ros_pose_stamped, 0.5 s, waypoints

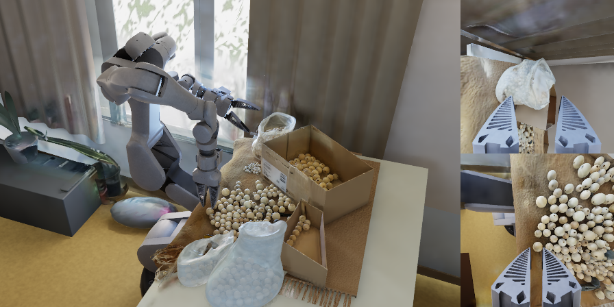R 334 -195 56, 0 -1 -100, 100 -4 0, 29. L 359 268 174, 93 1 -37, 37 -2 93, 119. Camera 880 -1466 1232, -28 78 -56, 94 34 0
right_pose: {position: {x: 0.3341, y: -0.1947, z: 0.0558}, orientation: {x: 0.723, y: 0.691, z: -0.003, w: 0.000}}
right_gripper: {position: 0.0289}
left_pose: {position: {x: 0.3592, y: 0.2675, z: 0.1737}, orientation: {x: 0.590, y: 0.582, z: 0.404, w: 0.386}}
left_gripper: {position: 0.1192}

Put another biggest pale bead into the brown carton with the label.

right_pose: {position: {x: 0.3376, y: -0.1912, z: 0.0259}, orientation: {x: 0.721, y: 0.693, z: 0.001, w: 0.001}}
right_gripper: {position: 0.0308}
